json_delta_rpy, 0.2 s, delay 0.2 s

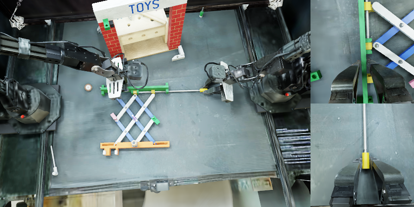R 22 -201 13, 4 68 -73, 100 -5 0, 12. L 49 109 34, -2 -34 -94, -100 5 0, 9. Camera -290 14 818, 32 -2 -95, -8 -100 -1

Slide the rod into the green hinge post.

{"right": {"position": {"x": -0.4, "y": -0.8, "z": 0.2}, "grip": 0.09}, "left": {"position": {"x": -1.9, "y": -1.1, "z": 0.0}, "grip": 0.00}}
